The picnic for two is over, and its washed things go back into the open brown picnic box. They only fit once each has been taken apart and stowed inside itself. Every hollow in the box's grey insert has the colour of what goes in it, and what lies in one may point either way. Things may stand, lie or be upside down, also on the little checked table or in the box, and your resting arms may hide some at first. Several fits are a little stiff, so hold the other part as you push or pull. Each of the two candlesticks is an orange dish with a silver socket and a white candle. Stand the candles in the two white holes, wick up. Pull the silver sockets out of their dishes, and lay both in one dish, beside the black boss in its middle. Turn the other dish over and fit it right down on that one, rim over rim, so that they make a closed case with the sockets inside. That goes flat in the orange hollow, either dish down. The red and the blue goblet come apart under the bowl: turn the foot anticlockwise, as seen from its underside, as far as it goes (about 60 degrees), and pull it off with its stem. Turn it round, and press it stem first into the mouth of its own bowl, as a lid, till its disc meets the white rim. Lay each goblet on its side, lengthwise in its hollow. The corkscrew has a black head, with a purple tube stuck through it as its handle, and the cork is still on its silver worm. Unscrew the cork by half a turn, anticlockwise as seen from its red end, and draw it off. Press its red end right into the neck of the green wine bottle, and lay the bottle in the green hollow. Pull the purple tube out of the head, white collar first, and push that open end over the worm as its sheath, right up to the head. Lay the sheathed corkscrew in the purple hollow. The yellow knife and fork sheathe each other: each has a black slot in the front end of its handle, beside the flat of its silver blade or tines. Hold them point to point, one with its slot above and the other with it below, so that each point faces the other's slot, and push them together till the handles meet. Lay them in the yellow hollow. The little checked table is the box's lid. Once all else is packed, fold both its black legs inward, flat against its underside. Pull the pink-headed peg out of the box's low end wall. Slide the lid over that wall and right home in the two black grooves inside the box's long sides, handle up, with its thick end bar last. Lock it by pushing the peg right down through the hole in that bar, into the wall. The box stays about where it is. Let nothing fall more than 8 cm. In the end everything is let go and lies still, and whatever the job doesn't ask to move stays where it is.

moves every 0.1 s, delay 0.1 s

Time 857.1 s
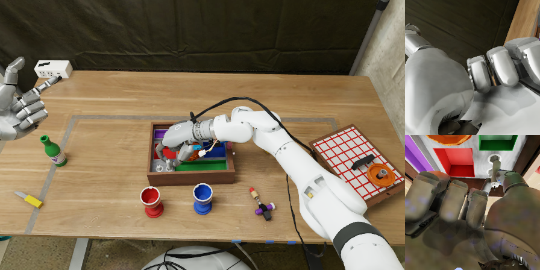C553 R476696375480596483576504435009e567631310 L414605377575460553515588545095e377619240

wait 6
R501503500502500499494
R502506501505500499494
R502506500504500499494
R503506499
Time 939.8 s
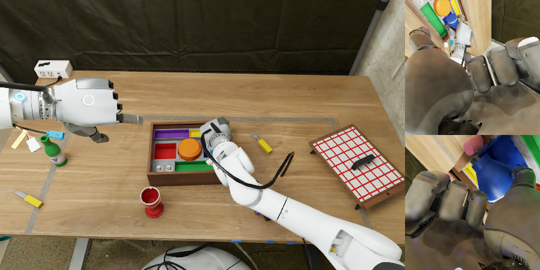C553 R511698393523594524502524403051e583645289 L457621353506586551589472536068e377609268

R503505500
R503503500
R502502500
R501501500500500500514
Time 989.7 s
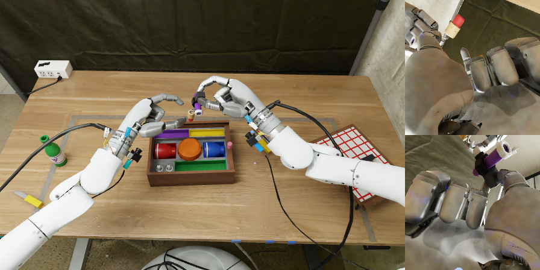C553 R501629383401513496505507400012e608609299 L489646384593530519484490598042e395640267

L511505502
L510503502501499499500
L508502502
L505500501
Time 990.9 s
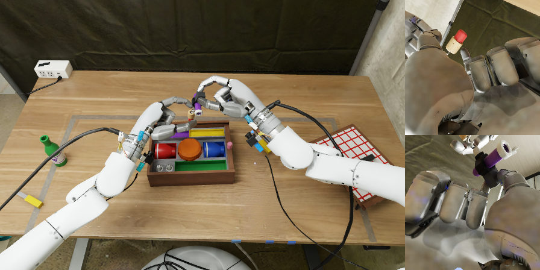C553 R501629383401513496505507400012e608609299 L495650385593529520482490598028e400644268

L500498500500500500489
L499499500500500500490
L499499500500500500490
hold
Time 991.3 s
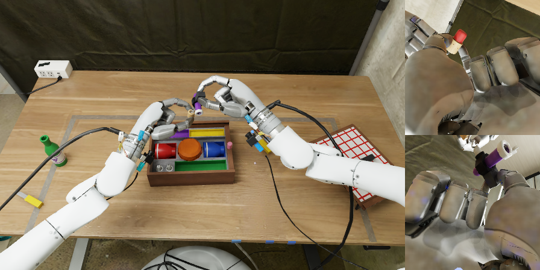C553 R501629383401513496505507400012e608609299 L495649385593529520482489598014e399643268

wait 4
R499498485503495499491 L500497487500505499490
R499495471506490498491 L500494473500510499490
R498494463508488496491 L499493466500513500490
R498494463508488496491 L498493466500513500490
R499493464507488496491 L498492466501512500490
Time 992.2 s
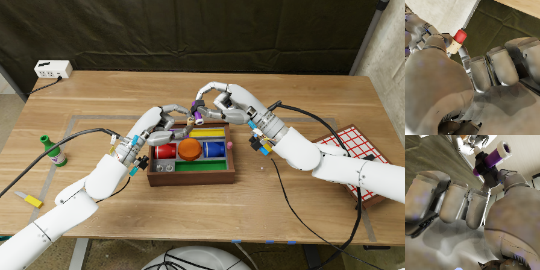C553 R501627372403517484518515403012e610608297 L495647375596528507496490599014e395640266

R499494464507488496491 L498493466501512500490
R499494464507488496491 L498493467500512500490
R499494465507488497491 L498493467500513501490
R499494464508488496491e505498494 L498492467501514501490
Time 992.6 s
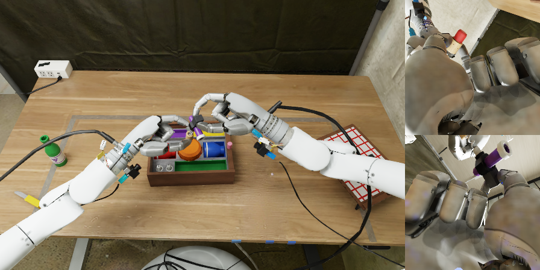C553 R500624358407523470535523409012e612606296 L495644361595528490513490599014e389635264

R498494464508487495491e504498495 L498493467501514501490
R498495464508487495491 L498493468501515501490
R498496465508486494491 L498494468501516502490
R498496465509485493491 L498494469502517502490
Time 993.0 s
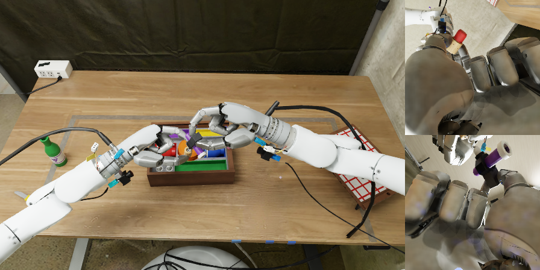C553 R499622343416533456553530421012e613604295 L494642347591530470534490594014e386631264

R497495465510485493491 L497493470502517502490
R497495465510485494491 L497493470502517503490
R497495465509485494491 L497493470502517504490
R496498471512487493491 L497495478506515503490
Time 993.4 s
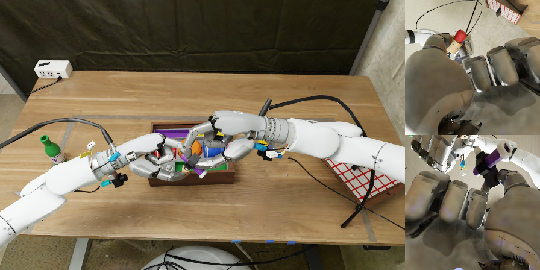C553 R498620330428544446569534436012e613601296 L494640336581533452553490584014e385628266

R496501478514489492491 L498497487509513502490
R496502482516491493491e499494503 L499497493511511501490
R496502483517491493491e500495502 L499496495512510501490
R496502483517492493491 L498495495513509502490
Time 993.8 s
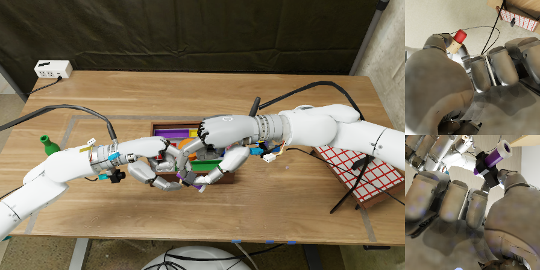C553 R497620319444563446582536457012e612596298 L492639328568544441570483569014e387628272

R496503483517492493491 L498495495513509503490
R496502483517491493491 L498494494513508504490
R497502483517491493491 L498493494513507505490
R496502482517491493491 L496492493513507506490
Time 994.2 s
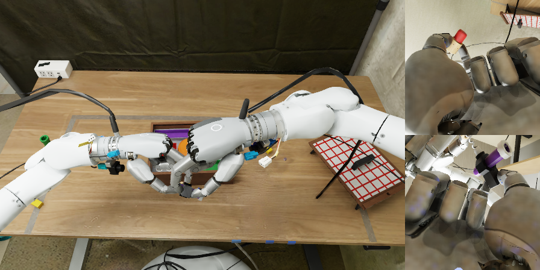C553 R495622313456579456590536475012e612593300 L491639325558558442579477557014e388627277

R496502482516491493491 L495491492513507507490
R496503483517491493491 L495492493513506507490
R496504485517491493491 L495492493513506508490
R497507496518493492491 L497495505514506508490
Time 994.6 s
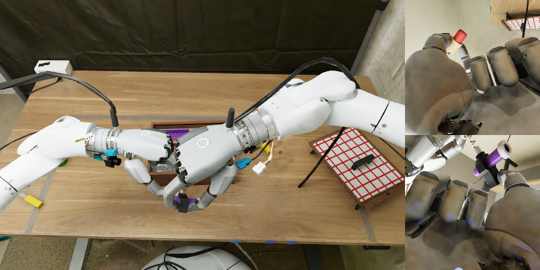C553 R494623306468590471595531493012e611588302 L489637321546572449586477545014e387623281

R498511508518495492491 L498498517515506507490
R498513514518495492491 L499499522515506506490
R498513515518495492491 L499499522514505507490
R498513515518496491491 L498498521514504508490
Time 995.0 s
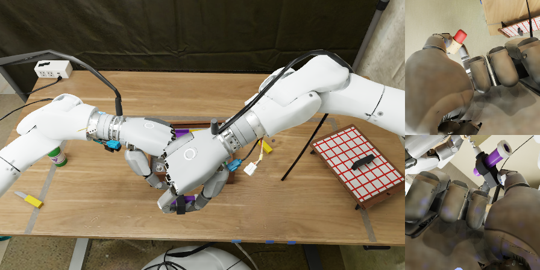C553 R493627308479597491597521507012e608583305 L488638326533586461592479533014e390621287

R498513514519496491491 L498498520515503508490
R499514514519495491491e489496510 L498498518515502508490
R499513514518495492491e489497510 L498497517514501508490
R497513514517496492491 L497498516514500509490
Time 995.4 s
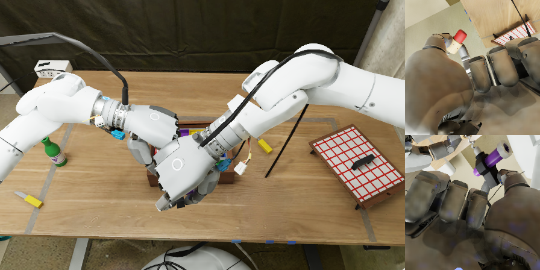C553 R492631313490599512598509515012e604580309 L487638333523594475595484527014e392618293

R498513514518496492491 L496498516514500509490
R498513514518496492491 L496497514514499509490
R499511513516496492491 L497497512512498509490
R499508508511497495491 L498497507508499506490
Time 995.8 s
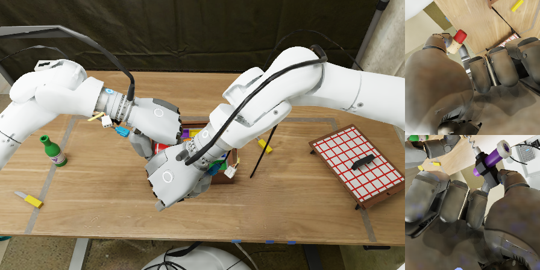C553 R491637319499593537597492521012e600578313 L485639340509600496596493526013e392615295

R500504504505499498491 L499497505504500502490
R500502502 L499498506
L499499508
L498500509
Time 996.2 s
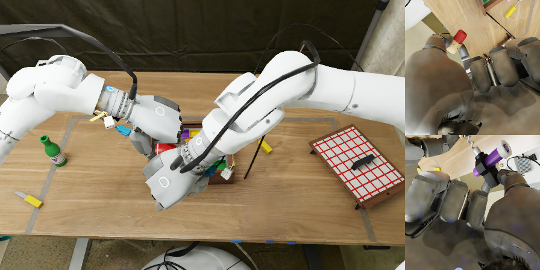C553 R490638321501590544597488522012e598577314 L484638342505600501596495526013e392614296

R501501498 L498500508
R501501497 L497500510
R501501496 L496501511
R501501495 L496501511
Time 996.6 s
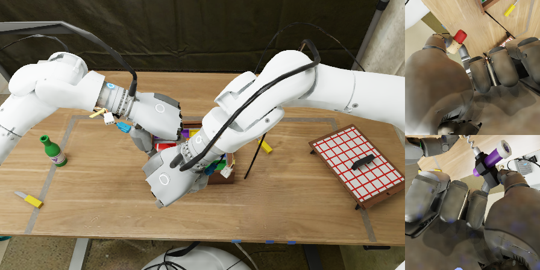C553 R491638322502590544597488521012e598577314 L484638344506600501597494525013e393614297

R500501497 L498501506
hold
hold
hold
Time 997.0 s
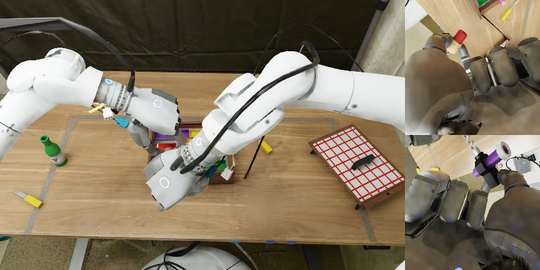C553 R491638321501590544597488522012e598577314 L483638347505600501596494527013e393613298

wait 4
L499500503
R500500501499501501491 L498500507
R500499503495503503491 L496501510499498499490
R501498506492505506491 L494501510499497497490
R502497509488507509491 L487503509499494494490
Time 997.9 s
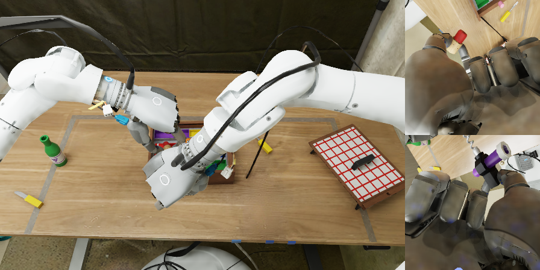C553 R490638321500592540597492521012e599578313 L482638349506600501596494528013e394613298

R502497511486508510491 L481506508498492492490
R502497512485509511491 L472510509497488489490
R502497511485509511491 L469511510496486487490
R503498511485509511491 L465513510496485487490
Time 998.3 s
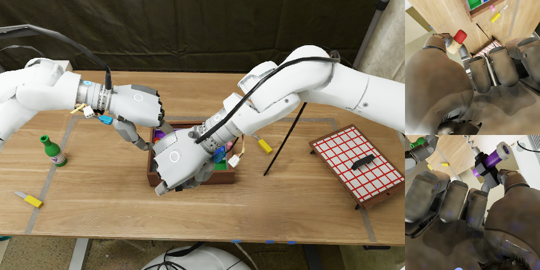C553 R490636324491596525599506512012e603583310 L477639353517599501592484536013e390615293

R502498512485509511491 L465513510496485487490
R502498511484509511491 L465513510496484486490
R502498511484509511491 L466514510496484486490
R503498511485509511491 L466514509496485486490
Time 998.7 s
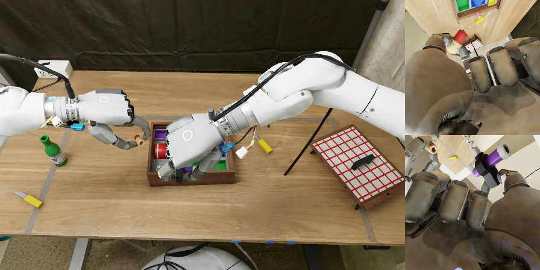C553 R490634329475597504597525496012e606589306 L463643358537593503576468557013e386621279

R503498511485509511491 L466513509496485486490
R502498511485509511491 L467513510496485486490e497510475
R502499511484509511491 L467513509496485486490e499509477
R503500510484509511491 L467514509495485486490
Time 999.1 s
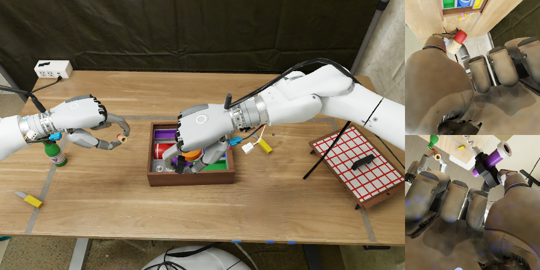C553 R491632333460591489590537478012e608595304 L450647362554584509555457571013e385626270

R503500509485509511491 L467513509496485486490
R502500509485509511491 L468513510496485486490
R502500510484509511491e501520492 L467512510496485486490
R502501511484508511491e501520492 L467512510496485485490
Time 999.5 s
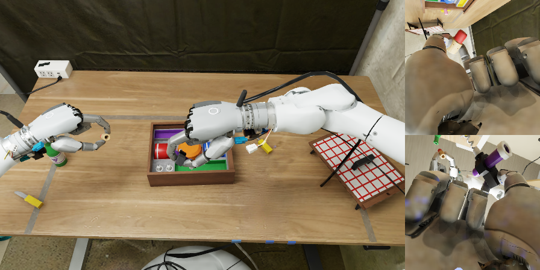C553 R491631337444579477580544460012e610600301 L438651367566573517531453582013e386631263

R502500511484508511491 L468511510497485485490
R501499509485508511491 L468512510497485486490
R501500508485509511491 L468511511497485486490
R502501509484509511491 L467511511496485485490
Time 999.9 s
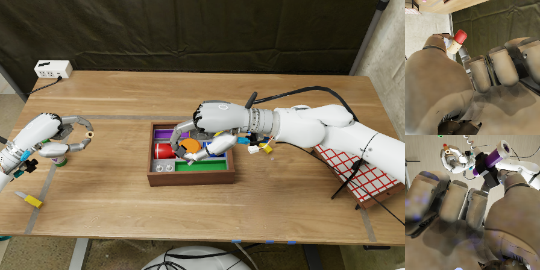C553 R491629341429563469567546442012e610607298 L426654371575560529505452588013e389636259

R502501509484508510491 L468511510496485485490e506508490
R502501509484508510491 L468512510496485486490e506508490
R502500510485509511491 L470514509496485487490
R501500508485508511491 L470513509497485486490
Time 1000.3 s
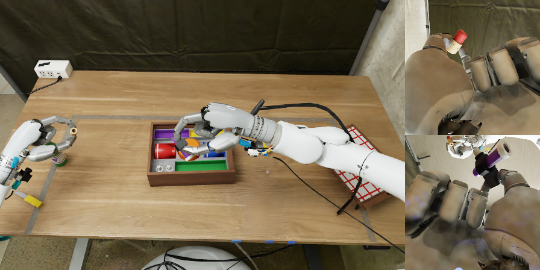C553 R491627346417544466552541425012e610611295 L413658376578546542477458588013e392640256

R501500507484508511491 L469511509497485486490
R500500508484508511491 L468512510497485486490
R501500507485508511491 L469511510497485486490
R500500506486507510491 L469511510497486485490
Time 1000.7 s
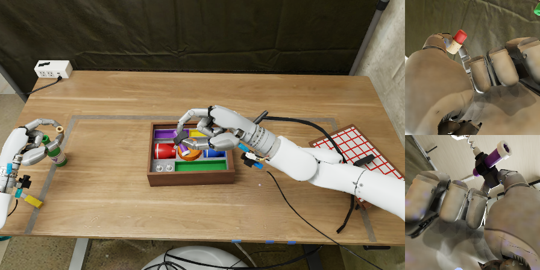C553 R492626350408524470537531413012e610616292 L401662380576532557452468582013e397645254

R500499506486507510491 L470510510497486486490
R500500504489505507491 L470510510497486486490
R500501501493503505491 L473507509498487487490
R501501501496502503491e500506494 L482506505499491492490
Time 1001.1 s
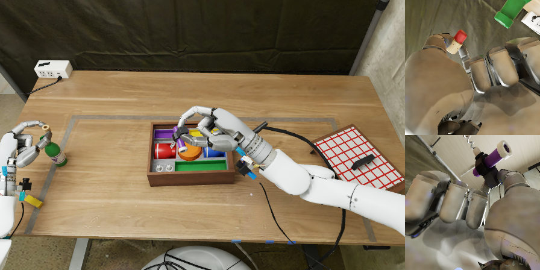C553 R492625352404508475526521406012e610619289 L389666384569521570432483572013e401648252

L486504504499493493490
L485504505499493493490
L486504504499493494490
L490502503499495496490
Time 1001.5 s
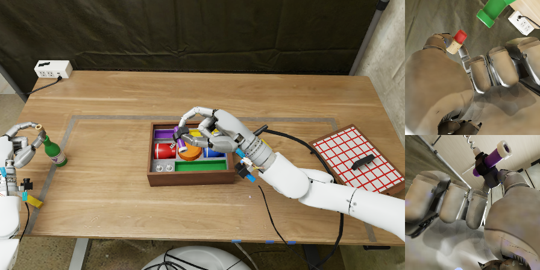C553 R492626352403506476525519405012e610620288 L383668386563516576424491565013e404650252

L493502502500497497490
L495505501
L495507501500498498490
L496505502500498498490
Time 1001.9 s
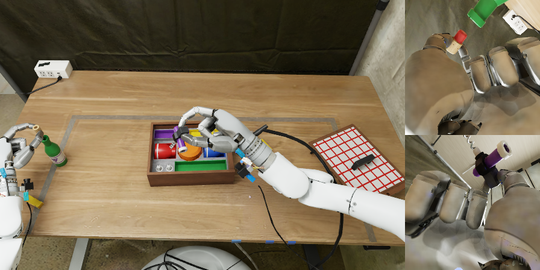C553 R492626352403505476525519405012e610620288 L381669387561514578422494562013e405651253

L497505501
L498505500
L499504500
hold
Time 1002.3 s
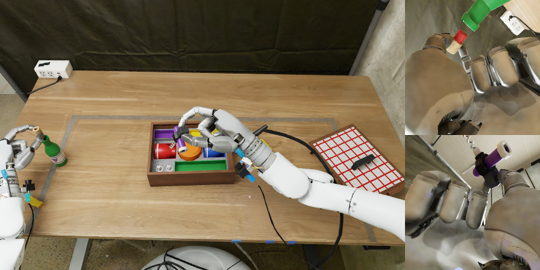C553 R492626352403505476525518405012e610620288 L380672387560513579421496561013e406651255

hold
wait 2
L500503500
L501506501499500500490
L501506501
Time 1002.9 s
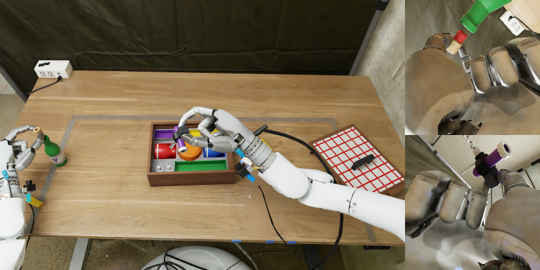C553 R492626352403505476525518405012e610620288 L380673387560513579421496561013e406651255

L500504500
L500503500
L500503500
L501503500
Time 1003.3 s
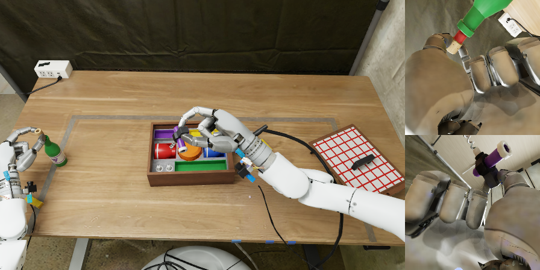C553 R492626352403505476525518405012e610620288 L380674387560514579420496560013e407651256

L500504500
L500505501
L500506501
L501507501
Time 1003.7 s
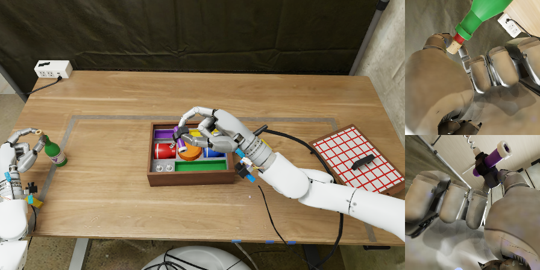C553 R492626352403505476525518405012e610620288 L380676387560513579420496560013e407651258

L501506500
L500507500
L500510500
L500509500
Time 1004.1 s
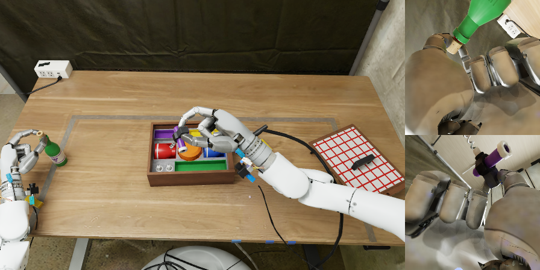C553 R492626352403505476525518405012e610620288 L380678387560513579420496560013e408651260

L501505501
L501505500
L501505499
L501505499
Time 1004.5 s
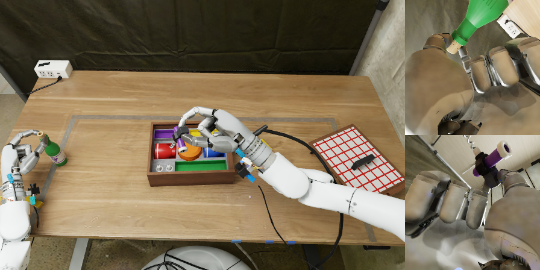C553 R492626352403505476525518405012e610620288 L380678388560513579420495560013e408651262

L501505499
L501505499
L501504499
L501504499
L500504499498500500533
L500504499498500500533
L499503499499500500522
L500495501
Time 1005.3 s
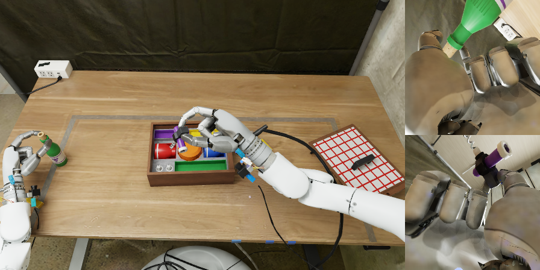C553 R492626352403505476525518405012e610620288 L380681387560515579420497561038e408651261

L499495502
L500497501
L499498501
L499503501499499500500
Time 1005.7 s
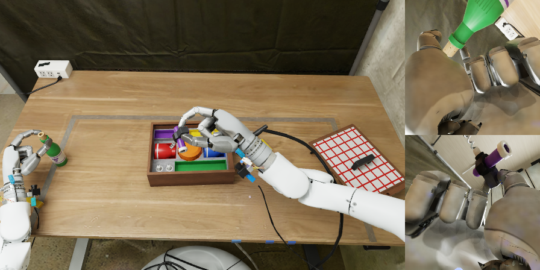C553 R492626352403505476525518405012e610620288 L380680388560514579421497561040e408651261

L499508501498498499500
L500510500497498499500
L502511499497498499500
L502509499
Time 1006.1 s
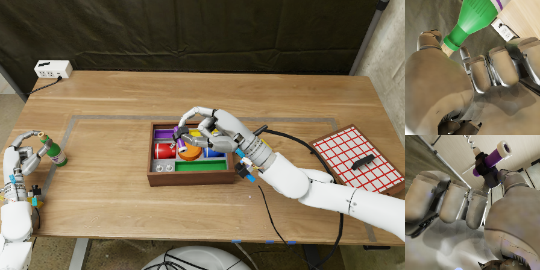C553 R492626352403505476525518405012e610620288 L380682388558516580419499559040e408651261

L502509499498499499500
L501509500497498498500
L502507500498498498500
L501504499
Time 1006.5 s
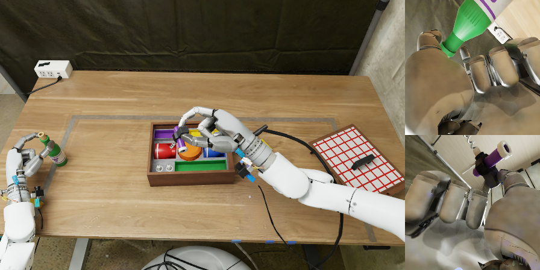C553 R492626352403505476525518405012e610620288 L380685388557518581418502557040e409652259

L500502499
L500501499500500500460
L500501499500500500460
L500502499500500500485
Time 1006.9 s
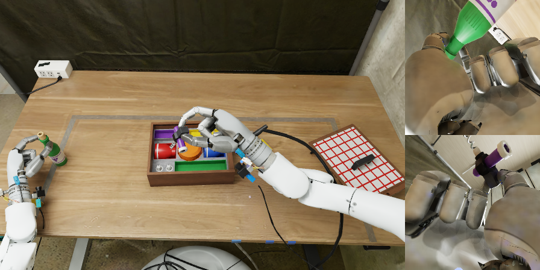C553 R492626352403505476525518405012e610620288 L380685388556517581418502557018e409652259

L500502499500500500485
L500502500500500500485
hold
hold
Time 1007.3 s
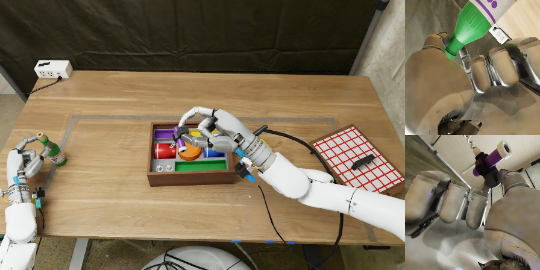C553 R492626352403505476525518405012e610620288 L380685388556517581418502557018e409652259

hold
hold
R507499500 L501497500
R515498500 L501492500
R527496500 L501485499
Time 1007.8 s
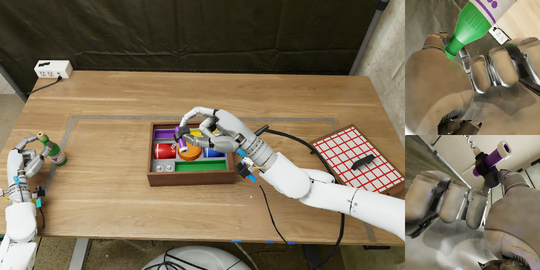C553 R493625352403505476525518405012e611619287 L380685388556518581418503557018e409652258

R535496501 L499478498
R532497502 L499477499
R532497502 L500479499501501501490
R534495501 L502480499500501502490
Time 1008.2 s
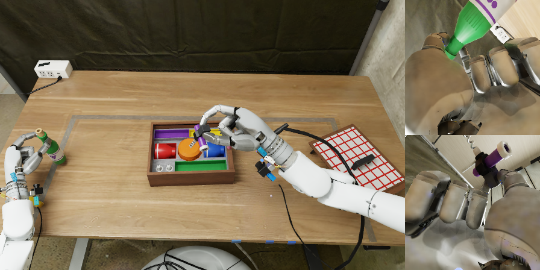C553 R505624352403505476525518405012e615616283 L381680388556518581418503557018e408652252

R538496503 L503479499
R538496502 L510475499499503503490
R538496501 L515473498498504504490
R532496501 L515473498499504505490
